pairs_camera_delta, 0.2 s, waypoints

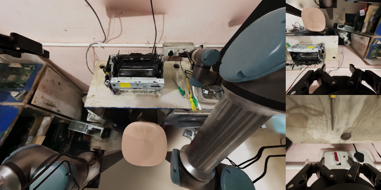R 327 -302 753, 3 -41 91, -100 -2 2, 87. L -356 -132 333, 1 -3 100, -100 -2 1, 88. Camera 651, -1 -44 -90

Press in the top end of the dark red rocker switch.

R: position x=+0 y=+1 z=+0 rotation rx=-0.1 ry=-0.1 rz=-0.2 grip=-40
